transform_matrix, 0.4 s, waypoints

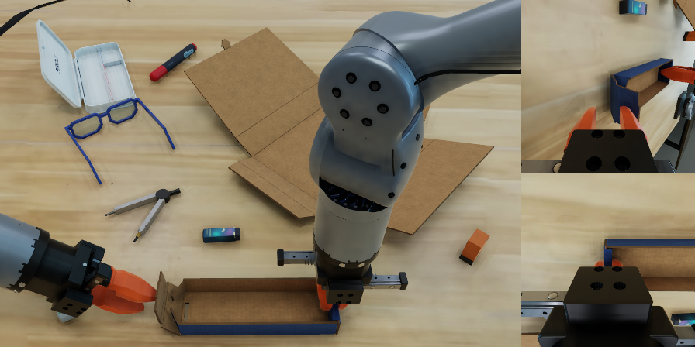R 209 -49 21, 0 0 -100, -5 100 0, 9. L 198 170 35, 5 -74 -67, 3 -67 74, 25. Camera -62 19 521, 69 4 -72, 4 -100 -1
right matrix: -0.999 -0.052 0.003 0.209 -0.052 0.999 0.003 -0.049 -0.003 0.003 -1.000 0.021; gripper: 0.009
left matrix: 0.998 0.026 0.049 0.198 0.054 -0.667 -0.743 0.170 0.014 0.745 -0.667 0.035; gripper: 0.025

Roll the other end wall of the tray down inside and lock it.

right matrix: -0.999 -0.052 0.003 0.209 -0.052 0.999 0.002 -0.049 -0.003 0.002 -1.000 0.021; gripper: 0.000
left matrix: 0.998 0.034 0.044 0.197 0.056 -0.639 -0.767 0.150 0.003 0.769 -0.640 0.034; gripper: 0.026
